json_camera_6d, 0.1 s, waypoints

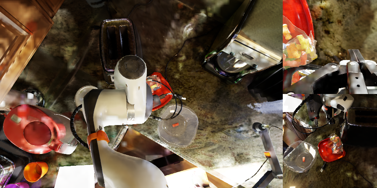R -64 9 870, -11 24 96, -90 39 -20, 4. Camera 996, 0 -14 -99
{"arm": {"position": [-0.064, 0.009, 0.870], "rotation": [0.425, 0.888, -0.173, -0.898, 0.391, -0.199], "gripper": 0.004}}

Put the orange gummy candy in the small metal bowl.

{"arm": {"position": [-0.045, 0.010, 0.870], "rotation": [0.427, 0.888, -0.170, -0.898, 0.394, -0.198], "gripper": 0.040}}
